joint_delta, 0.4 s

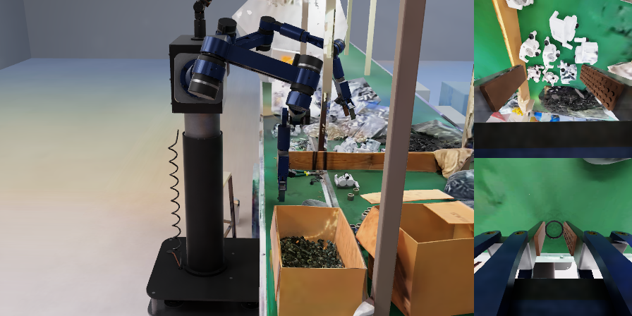R joints -17 86 -76 75 68 86, 273 -68 30, 0 0 -100, 0 -100 0, 27. L joints 8 28 -76 85 -57 -40, 613 435 216, 32 -2 -95, -18 98 -8, 74. Torso joints 89. Base. Camera 167 -1904 860, -4 94 -34, 100 4 0

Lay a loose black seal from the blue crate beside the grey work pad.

R496500505497499500496 L500500500500500500502 B500500500
